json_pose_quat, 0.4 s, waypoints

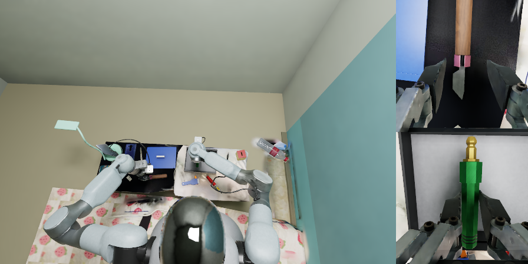R 496 20 75, 19 0 -98, -2 -100 0, 18. L 361 329 85, 4 -20 -98, -99 -16 0, 43. Camera 73 -12 1376, 43 3 -90, 5 -100 -1
{"right": {"position": [0.496, 0.020, 0.075], "rotation": [0.002, -0.996, 0.010, -0.093], "gripper": 0.018}, "left": {"position": [0.361, 0.329, 0.085], "rotation": [0.066, 0.759, -0.643, 0.081], "gripper": 0.043}}

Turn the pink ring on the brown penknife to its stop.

{"right": {"position": [0.495, 0.021, 0.053], "rotation": [0.001, -0.996, 0.014, -0.093], "gripper": 0.000}, "left": {"gripper": 0.044}}
